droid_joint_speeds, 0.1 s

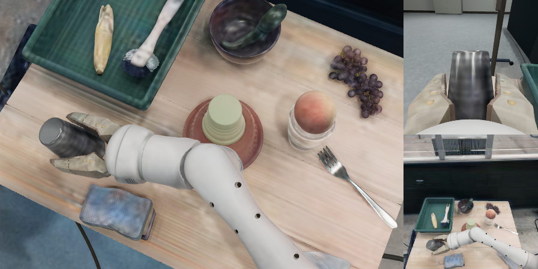R joints -34 88 93 92 -17 43 -72, 396 219 140, -14 96 -23, 99 15 0, 72. Camera 208 -121 1101, 29 13 -95, 41 -91 0

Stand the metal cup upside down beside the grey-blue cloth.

[-0.42, -0.04, 0.05, 0.08, 0.15, 0.19, -0.06, 0.79]
